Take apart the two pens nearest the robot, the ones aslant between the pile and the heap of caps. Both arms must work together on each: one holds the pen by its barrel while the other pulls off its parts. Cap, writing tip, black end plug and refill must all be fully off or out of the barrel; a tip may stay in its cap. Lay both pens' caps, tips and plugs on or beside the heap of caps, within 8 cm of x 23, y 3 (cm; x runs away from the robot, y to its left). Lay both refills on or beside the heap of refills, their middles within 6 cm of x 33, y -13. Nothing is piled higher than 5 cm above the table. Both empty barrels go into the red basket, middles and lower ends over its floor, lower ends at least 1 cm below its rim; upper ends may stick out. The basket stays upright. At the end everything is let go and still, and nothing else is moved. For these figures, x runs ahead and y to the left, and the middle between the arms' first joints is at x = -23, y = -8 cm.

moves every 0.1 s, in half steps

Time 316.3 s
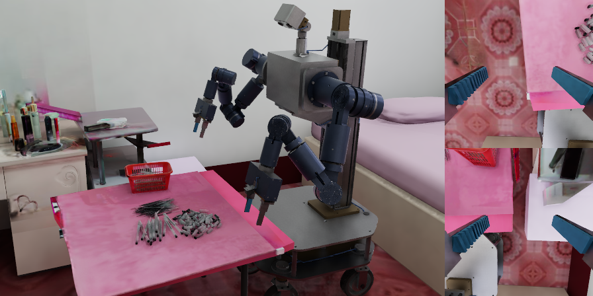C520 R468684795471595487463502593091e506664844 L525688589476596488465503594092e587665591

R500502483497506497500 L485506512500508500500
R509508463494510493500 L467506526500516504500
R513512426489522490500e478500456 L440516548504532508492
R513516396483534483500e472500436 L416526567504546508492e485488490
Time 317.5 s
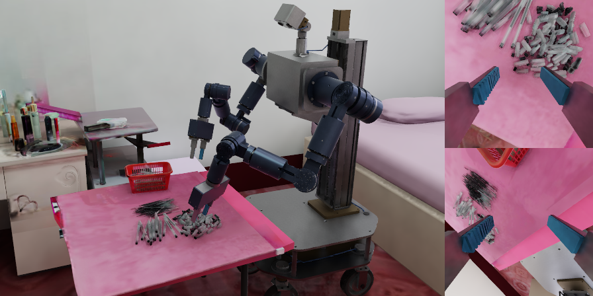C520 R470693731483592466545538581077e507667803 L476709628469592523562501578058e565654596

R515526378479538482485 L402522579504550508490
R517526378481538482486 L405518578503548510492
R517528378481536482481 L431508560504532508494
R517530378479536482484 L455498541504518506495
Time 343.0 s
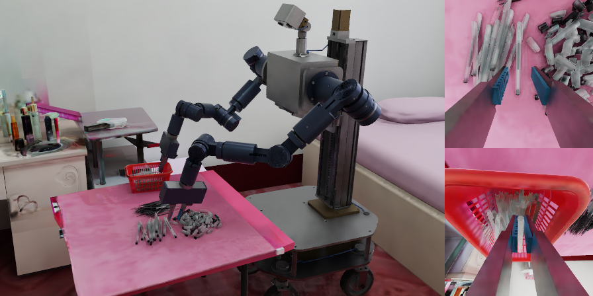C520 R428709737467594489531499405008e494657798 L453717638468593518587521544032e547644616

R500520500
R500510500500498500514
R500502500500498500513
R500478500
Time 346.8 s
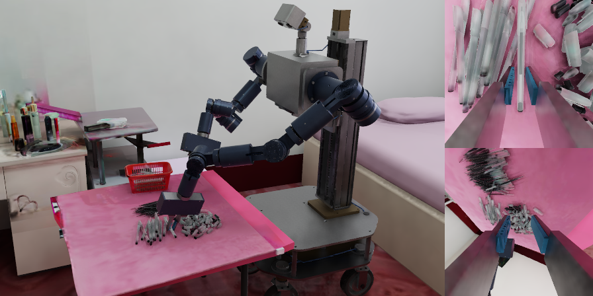C520 R470696693481584450587538531030e495656796 L450727638466592519587523543016e544640620

L500500500500502500485
L500500500500502500485
L500498500500500500493
L500500500500500500493
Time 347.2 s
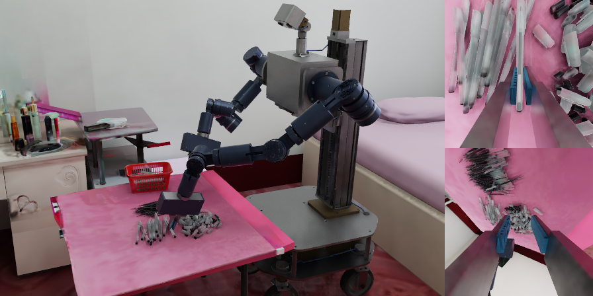C520 R470696693481584450587538531030e495656795 L450727638466592519588523542009e544640619

L500486500500500500493
L500470500
R505510487 L517450500
R509518476 L533432502498502499493
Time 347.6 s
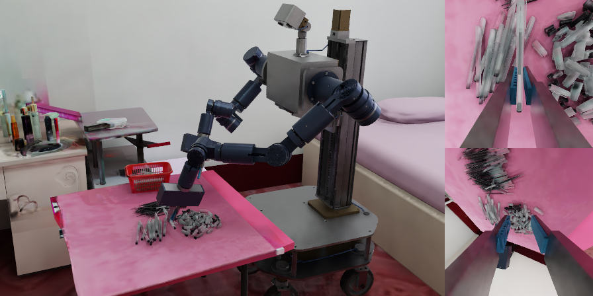C520 R470697691481584449587539531030e496656794 L451716639465592520587524542009e548644617

R519532454 L566458505492504497493
R527546438 L592484511491506497493
R531548433 L603498510491506497493
R529548432 L602500512492506497493
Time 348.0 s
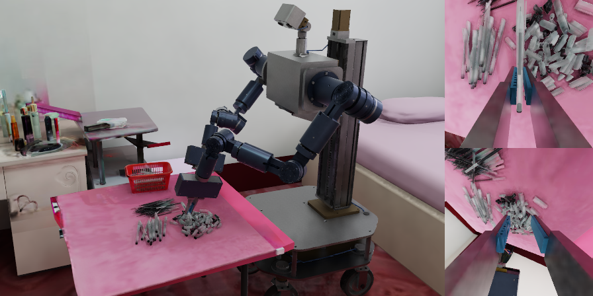C520 R476707678481584449587539531030e501655784 L470711642467593516589525537009e559657612

R528536436 L602502512492506497493
R525524439 L602502512491504497493
R523510444 L576502509492504497493
R521500450 L549502505
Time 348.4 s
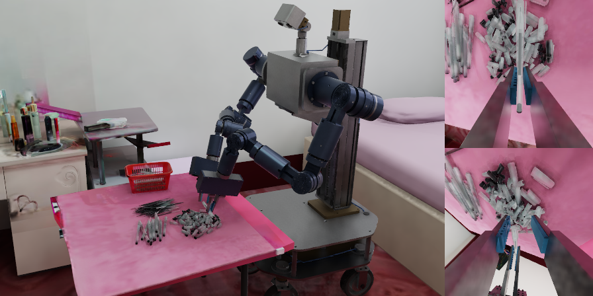C520 R481713666481584450587538531030e507652774 L488711644469594512591526533009e570665611

R515498465 L525504501
R508498477 L506502500
R504500489e496484488
R501498496e491490497
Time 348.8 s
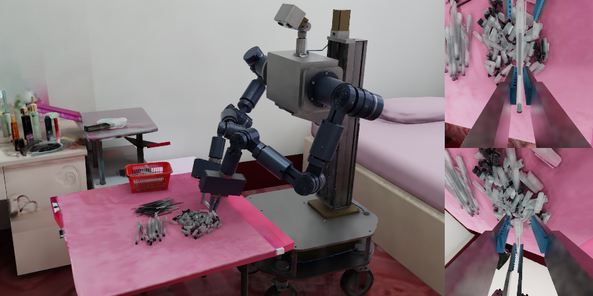C520 R483713661482584450587538531030e509649769 L490711644469594512591526533008e571666610

hold
hold
hold
R501500492501500498488
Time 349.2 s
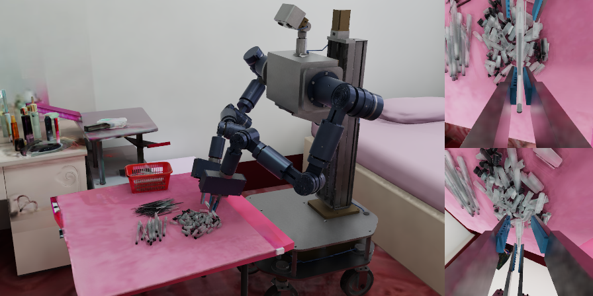C520 R483713661482585450587537531026e508648769 L490711644469594512591526533008e571666610

R502498484501500498488
R502496490500500500478
R501498496500498500481
R501500498500498500492e489492500
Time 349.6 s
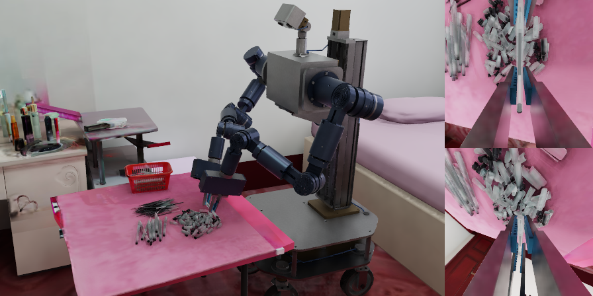C520 R483713660482585450587537532010e508647767 L490711644469594511591526533008e571666610

R500500500500500500492e489492502
R497500509500500500491
R494498515
R490500526
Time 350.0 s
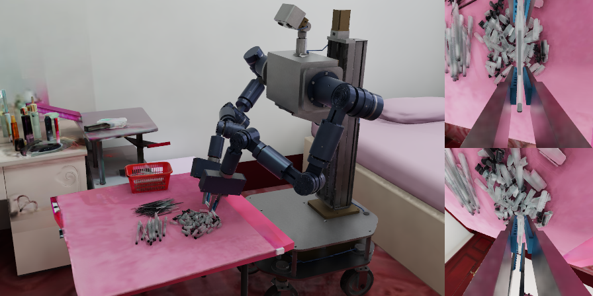C520 R482712661482584450587538533010e506647769 L489711645469594512591526533008e571666610

R488502534
R486508533
R487514529e476506530
R495530507e493498506
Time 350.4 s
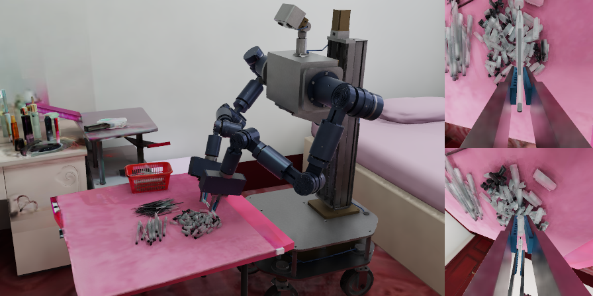C520 R479714667482584450587538532010e503650775 L490711645469594512591526533008e571666610

R502544484
R506536479
R506526485
R503512492500500500514
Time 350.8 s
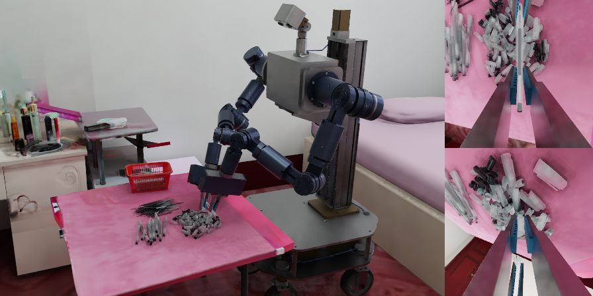C520 R479720664482584450587538531010e506649772 L490711645469594512591526533008e571666610

R503502497500500500510
R502484501
R501470503
R505462498500500500504e477480500
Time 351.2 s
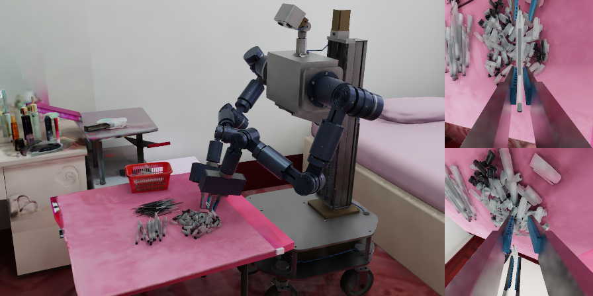C520 R481717664482585450587537532021e505648771 L490711645469594512591526533008e571666610

R512456490e480474490
R509476486
R507496481
R506500489
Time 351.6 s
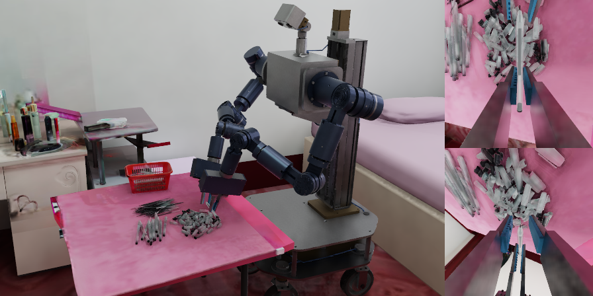C520 R483712661482584450587537531024e504645769 L490711645469594512591526533008e571666610

hold
hold
hold
R501500496502500501495
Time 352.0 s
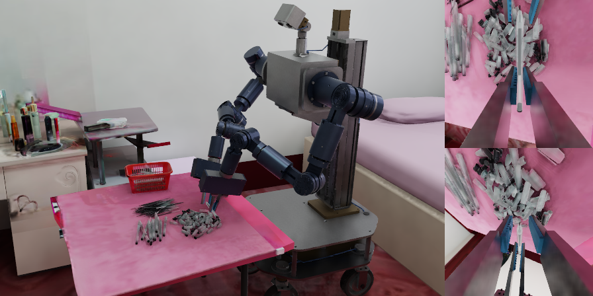C520 R483712660482585450587537532022e504645769 L490711645469594512591526533008e571666610

R501498492502500501495
R502498494
hold
R500500500500500500480
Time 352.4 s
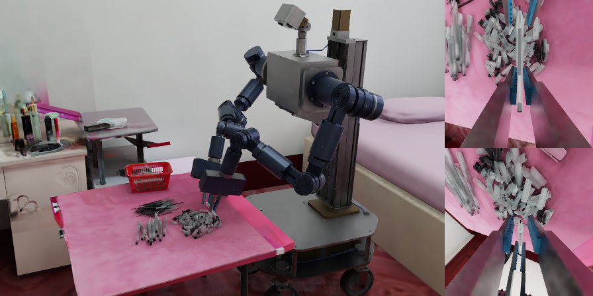C520 R483712660482585450587537531013e505644767 L490711645469594512591526533008e571666610

R500500500500500500480
hold
hold
R497500508
R494500517
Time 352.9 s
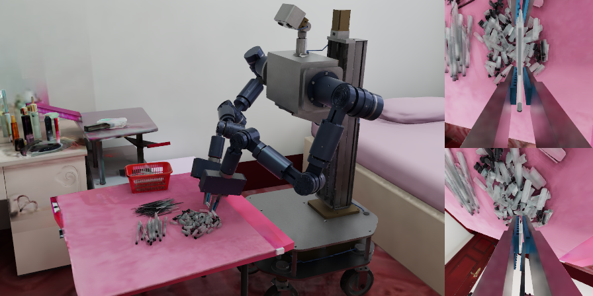C520 R483712660482585450587537532005e504644769 L490711645469594512591526533008e571666610

R490500528
R484500537
R481510523
R476522508
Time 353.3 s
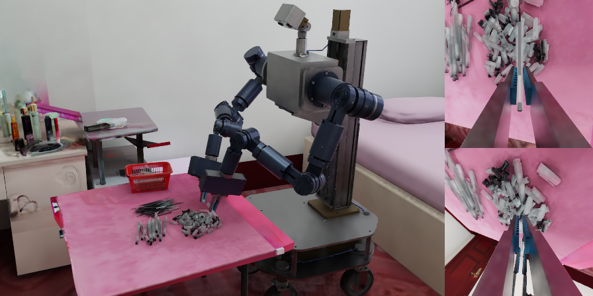C520 R479712666481585450587538532005e500646773 L490711645469594512591526533008e571666610

R477530487
R479536471
R484528473
R491518479
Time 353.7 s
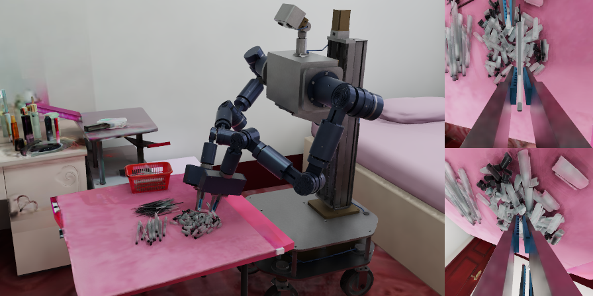C520 R475720662482585450587537532005e505644767 L490711645469594512591526533008e571666610

R496508488498500499514
R500500496500500500511
R502486501e484490503
R504474501e475490510
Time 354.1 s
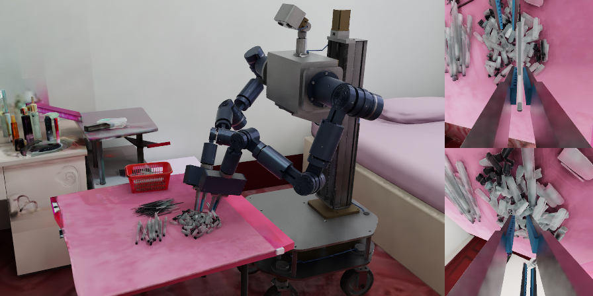C520 R475719660482585450587537532017e505642766 L490711645469594512591526533008e571666610

R515470518502500501504
R527468531
R526476516504502501500
R524484498
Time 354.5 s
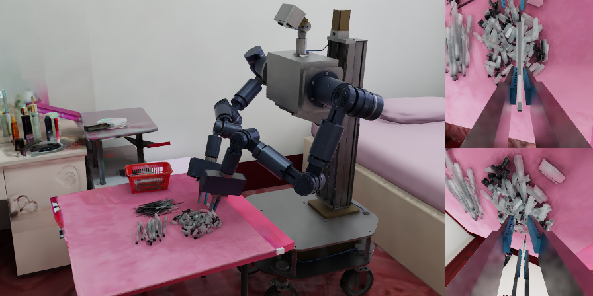C520 R480712664481586452587537532020e501643770 L490711645469594512591526533008e571666610

R519490488
R510498485
R504500489
hold
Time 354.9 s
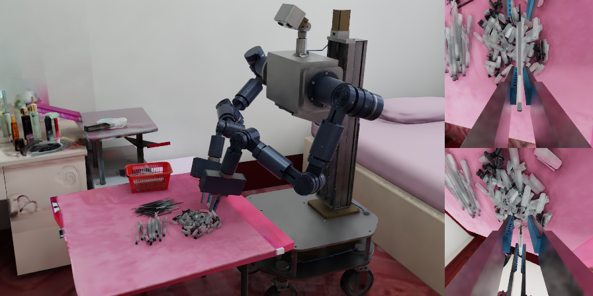C520 R482712661481586452588537531020e502642768 L490711645469594512591526533008e571666610

hold
hold
R504496495
R509492488
R505496491
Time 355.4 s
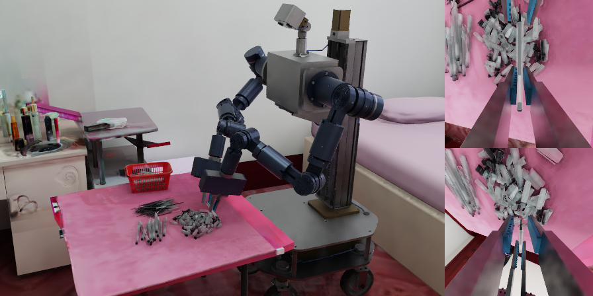C520 R483711660481586452588537531020e503641767 L490711645469594512591526533008e571666610

R503498497
R500500500500500500480
R500500500500500500480
hold
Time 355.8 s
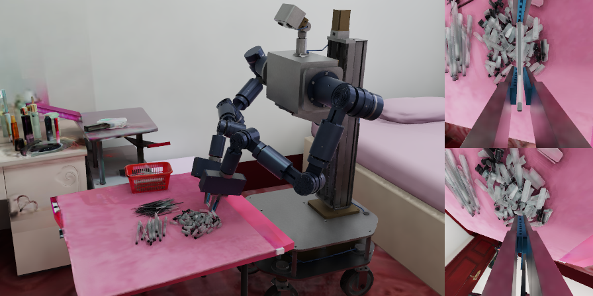C520 R483711660481586452588537531001e503641767 L490711645469594512591526533008e571666610

hold
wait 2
R495500513
R490498528
R481498553
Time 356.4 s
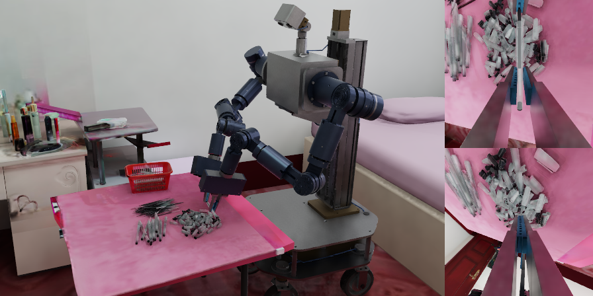C520 R482710664481586452587538533001e500643771 L490711645469594512591526533008e571666610

R471496572
R468498582
R469498583
R465500583500504500500e485534575
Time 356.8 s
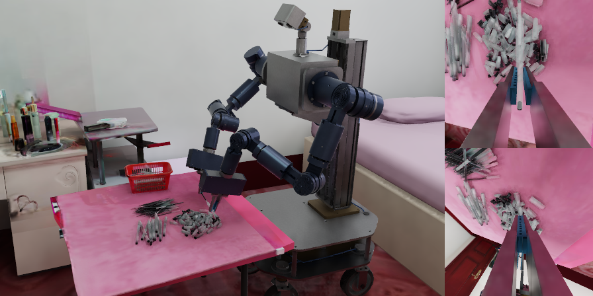C520 R476709681481585452587538532001e492648786 L490711645469594512591526533008e571666610

R464500580501508498500e493534572
R461508554498536489500
R454516526494562481500
R458518514493566478500
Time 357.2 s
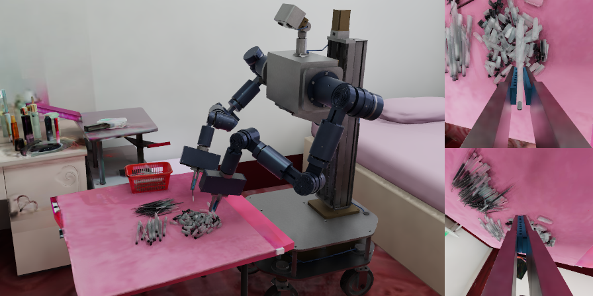C520 R466711691474586457596528500001e494654793 L490711645469594512591526533008e571666610

R460516511493566478500
R460518509495566479500
R460516509494566481500
R460516509492566480500e526498458
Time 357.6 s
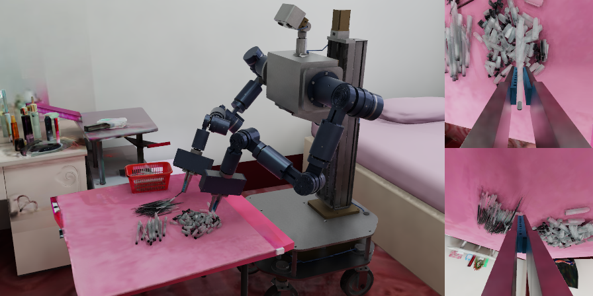C520 R458714693469589466588513455001e498654787 L490711645469594512591526533008e571666610

R460520509493566478500e522490453
R473530505495548483500
R482540502497532490500
R491532501500516496500
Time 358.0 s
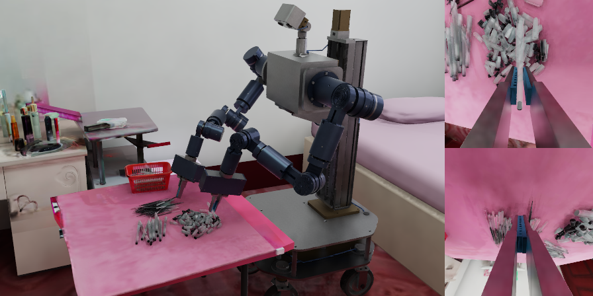C520 R452723696469592475564501423001e502653779 L490711645469594512591526533008e571666610

R499518497
R501508498500500500518
R500500500500500500518
R503482503500500500506 L494498515498500499493
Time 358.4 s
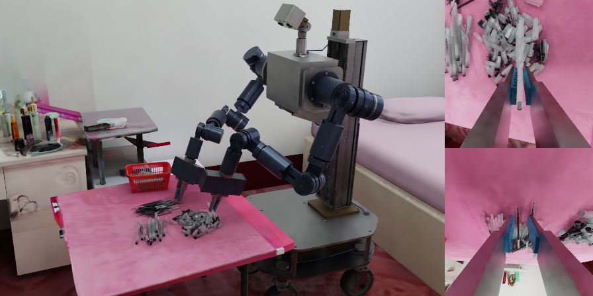C520 R452723695469592475564500423019e502653779 L490711645469595511591526533008e571666611

R508464507 L489498530
R523454500501472509500 L477498557496500500493
R536452496504446518500e481514546 L469498578
R536472494505436521506 L466496586496500499493
